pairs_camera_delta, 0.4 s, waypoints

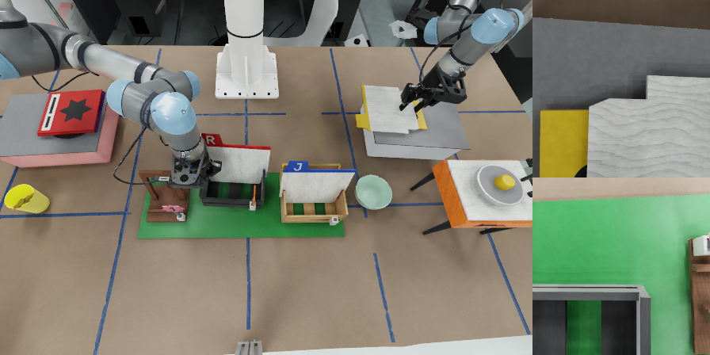R -191 -1 753, -4 42 91, -100 -4 -2, 7. L 504 -244 872, -16 41 90, -99 -11 -12, 53. Camera 801, 4 -42 -91

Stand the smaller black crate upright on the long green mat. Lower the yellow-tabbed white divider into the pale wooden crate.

R: position x=+17 y=+32 z=-13 rotation rx=+0.1 ry=-0.9 rz=-1.9 grip=-7 | L: position x=-9 y=-1 z=-1 rotation rx=+0.2 ry=-0.1 rz=+0.1 grip=-1
